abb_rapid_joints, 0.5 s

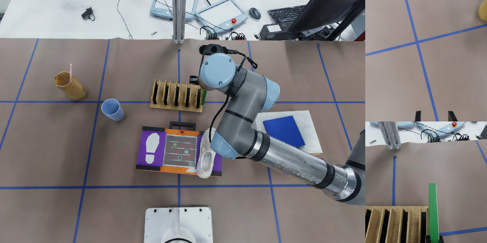R joints 36 -46 96 -92 88 70, 585 -114 199, 45 -6 -89, -11 -99 1, 13. L joints -89 -79 -102 -98 -138 7, 437 797 240, 8 -4 -100, -26 -97 2, 42. Camera 191 -3 820, 35 -2 -94, -2 -100 2
T_ROB_R: MoveAbsJ [36.2,-46.5,95.8,-92.2,87.9,69.8], vmax, fine, tool0;
T_ROB_R: g_MoveTo 12.6;
T_ROB_L: MoveAbsJ [-89.1,-78.8,-102.3,-98.2,-138.3,7.0], vmax, fine, tool0;
T_ROB_L: g_MoveTo 41.7;

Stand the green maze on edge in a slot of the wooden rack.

T_ROB_R: MoveAbsJ [35.1,-45.4,92.9,-89.8,86.9,70.7], vmax, fine, tool0;
T_ROB_R: g_MoveTo 0.0;
T_ROB_L: g_MoveTo 41.5;
